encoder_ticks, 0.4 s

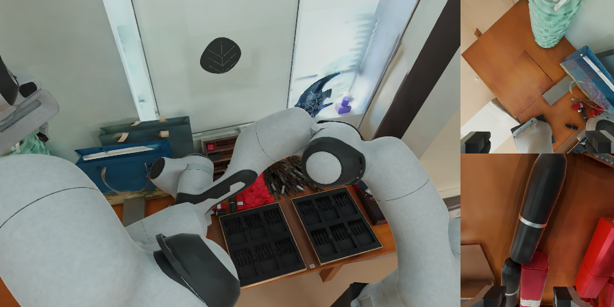R joints 44 55 31 -86 -43 103 30, 282 234 37, 13 -47 -87, 96 27 -1, 36. L joints 35 -55 18 -136 15 82 26, 102 562 507, 0 0 -100, 91 -41 0, 78. Camera -259 118 965, 65 5 -76, 8 -100 0
2545,2670,2399,1066,1557,3220,2389,36,2442,1420,2257,499,2223,2986,2349,78

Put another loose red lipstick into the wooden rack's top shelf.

2548,2684,2395,1077,1553,3242,2390,36,2442,1420,2257,500,2223,2986,2349,78
